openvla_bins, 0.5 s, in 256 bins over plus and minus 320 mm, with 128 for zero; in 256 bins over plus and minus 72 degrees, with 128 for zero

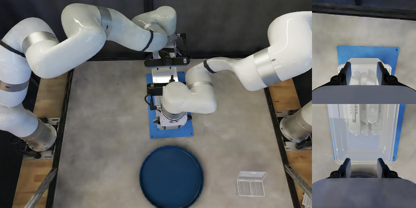R 62 83 940, 1 40 92, 100 -8 3, 49. L 35 -172 1063, 1 47 89, 100 -8 4, 50. Camera 978, -1 -43 -90

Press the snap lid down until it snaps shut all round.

128 125 129 128 128 128 144 128 131 127 128 128 128 145
